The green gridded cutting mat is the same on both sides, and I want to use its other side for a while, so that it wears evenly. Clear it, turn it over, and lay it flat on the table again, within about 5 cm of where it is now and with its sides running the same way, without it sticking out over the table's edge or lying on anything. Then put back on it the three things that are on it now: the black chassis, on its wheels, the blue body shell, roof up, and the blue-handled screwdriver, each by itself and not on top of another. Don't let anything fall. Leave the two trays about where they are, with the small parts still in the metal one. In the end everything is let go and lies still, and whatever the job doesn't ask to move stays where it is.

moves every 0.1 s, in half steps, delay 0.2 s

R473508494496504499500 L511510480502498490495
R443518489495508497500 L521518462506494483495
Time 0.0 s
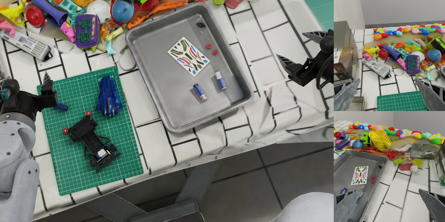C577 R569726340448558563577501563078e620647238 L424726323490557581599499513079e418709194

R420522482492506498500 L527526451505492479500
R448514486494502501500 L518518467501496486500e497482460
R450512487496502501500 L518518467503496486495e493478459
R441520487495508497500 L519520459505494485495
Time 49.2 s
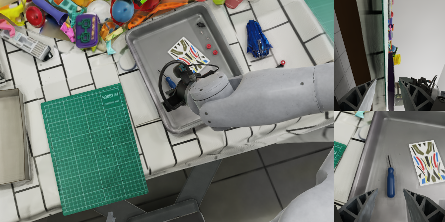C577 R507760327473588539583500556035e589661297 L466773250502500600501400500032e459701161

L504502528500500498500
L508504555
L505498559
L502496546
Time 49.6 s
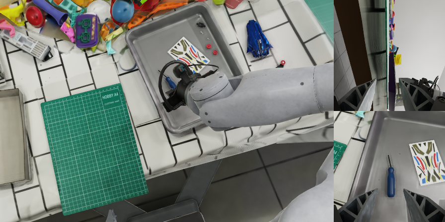C577 R507760326473588539583500556035e589661297 L466774254501501600500400501032e459701162

L501498523502500500468
L502496509502500500468
L502498500500500500483
hold
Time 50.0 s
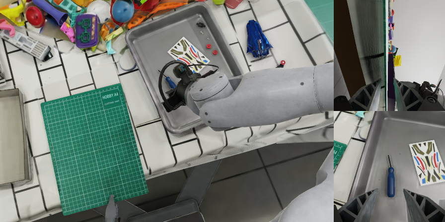C577 R507760326473588539583500556035e589661297 L467774261501500600500400500002e459704164

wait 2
L490484498498500508499
L479472495496500516499
L469466491494500527499
L469470493493500533499
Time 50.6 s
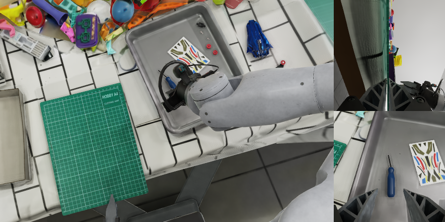C577 R507760326473588539583500556035e589661297 L466772261501501600503400501002e459702163

L471468493492500535499
L470470495492502535499
L468470495492502535499
L468472497492500535499
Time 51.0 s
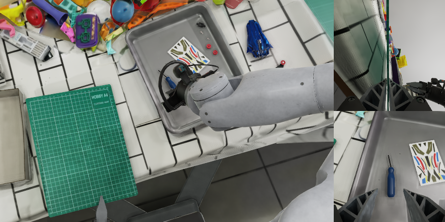C577 R507760326473588539583500556035e589661297 L460766260500509600530405508002e456694155

L469472499492500535499
L469472499492500535499
L467472501494500536499
L469474501492502535499
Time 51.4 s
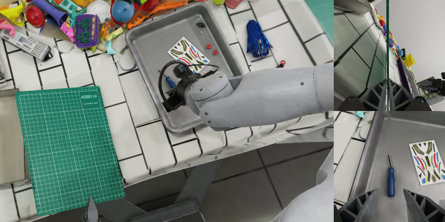C577 R507760326473588539583500556035e589661297 L454761260497515599554417514002e453688151

L469476503492502535499
L466476505494500536499
L466478507492500535499
L466478507492500535499
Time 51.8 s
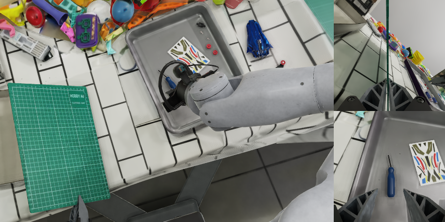C577 R507760326473588539583500556035e589661297 L447757260493520598574435519002e452683148

L468480507494500536499
L465482509494500536499
L465484511492500535499
L465486511492498535499
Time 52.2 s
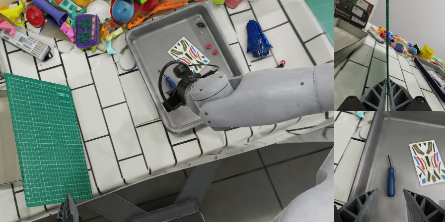C577 R507760326473588539583500556035e589661297 L441754261488524596588458521002e453681147

L467488511495498532499
L471492510494500525499
L475492511495500521499
L486492509499498512499
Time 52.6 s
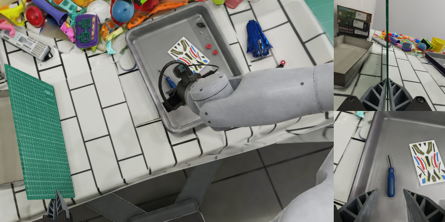C577 R507760326473588539583500556035e589661297 L435753263483527595595481523002e454680146

L488494508500498510499
L486494507499500514499
L484494509499500514499
L481494510499500514499
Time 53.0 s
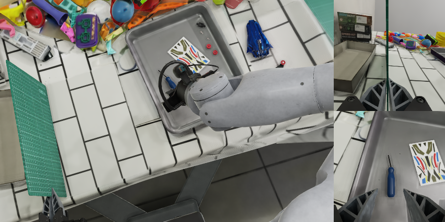C577 R507760326473588539583500556035e589661297 L433753264480527594597491523002e455681147

L481494510499500514499
L488494508500498508499
L495494505
L497496503
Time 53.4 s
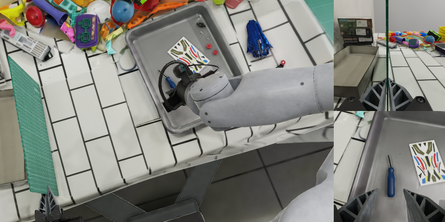C577 R507760326473588539583500556035e589661297 L430753265478527594597499523002e456682147

L497496503
L497496503
L498496502
hold
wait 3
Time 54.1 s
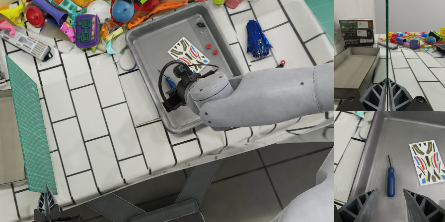C577 R507760326473588539583500556035e589661297 L430752265477526594597499524002e456683148

L497494503507500504506
L496486507515500505500
L494490507516500504500
L496492507516500504500
L496490507516500504500
L498490508516500504500
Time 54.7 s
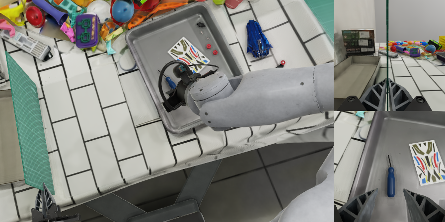C577 R507760326473588539583500556035e589661297 L428748267476513596597500524002e456685149

L496490507516500504500
L496490507516500504500
L499496506508500502500
L502504502
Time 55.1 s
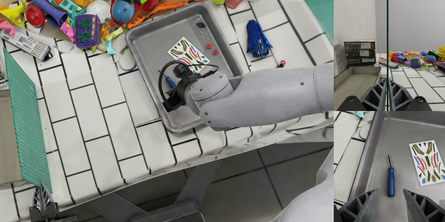C577 R507760326473588539583500556035e589661297 L427745269476500597597500524002e456688151

L502506498
L502506498
L502504498
L502504498
L502504498
L502504500
L502504500
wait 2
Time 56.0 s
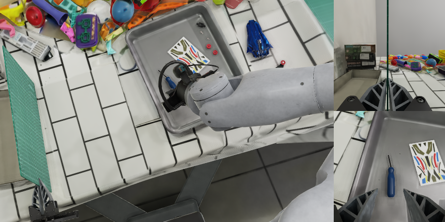C577 R507760326473588539583500556035e589661297 L427745269476500597597500524002e456690152

hold
hold
L510498502495504515490
L521494507489506530499
L521492507490504535499
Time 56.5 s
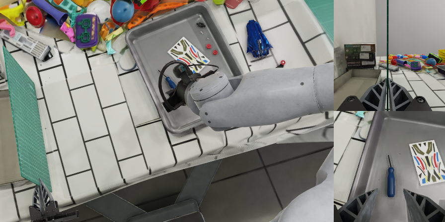C577 R507760326473588539583500556035e589661297 L429745270478501598597505522002e458690152

L519494506490504535499
L517496506490502535499
L519496506490502535499
L519498506489502532499
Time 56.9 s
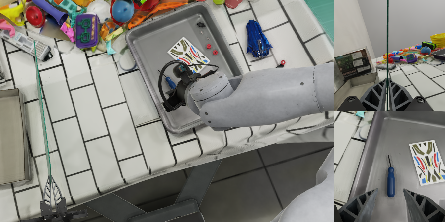C577 R507760326473588539583500556035e589661297 L434745271482504598593533516002e465689152

L518500504489504532499e518494500
L518502504490504535499e514496501
L521504505490504535499
L521506505490504535499
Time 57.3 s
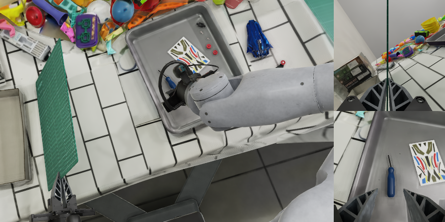C577 R507760326473588539583500556035e589661297 L439746273484508598581558508002e470689153

L520506504490504535499
L520508504489504532499
L520510504489504532499
L518512504490506535499
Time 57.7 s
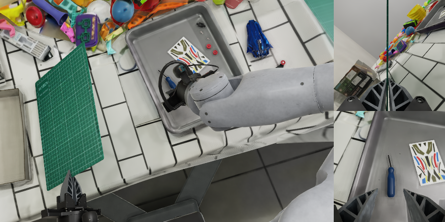C577 R507760326473588539583500556035e589661297 L443748274486512598566576500002e473689154

L518514502490506535499e494502499
L516516504491504533499
L518516504491506533499
L516518504490506535499
